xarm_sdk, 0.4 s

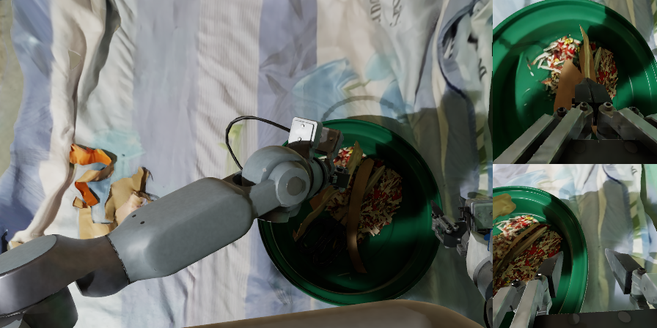R 311 -383 110, 71 0 -70, 0 -100 0, 52. L 390 -201 114, 22 -48 -85, -45 -82 35, 1. Camera 103 12 1201, 29 -4 -96, -12 -99 0
right.set_servo_cartesian([310.6, -383.3, 110.1, 179.8, -45.2, 0.1])
right.set_gripper_position(437)
left.set_servo_cartesian([389.5, -201.2, 114.0, 157.3, -23.4, -19.3])
left.set_gripper_position(9)

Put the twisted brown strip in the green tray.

right.set_servo_cartesian([310.7, -383.2, 110.2, 179.7, -45.1, 0.2])
right.set_gripper_position(435)
left.set_servo_cartesian([387.1, -204.5, 83.0, 158.1, -23.0, -19.6])
left.set_gripper_position(0)
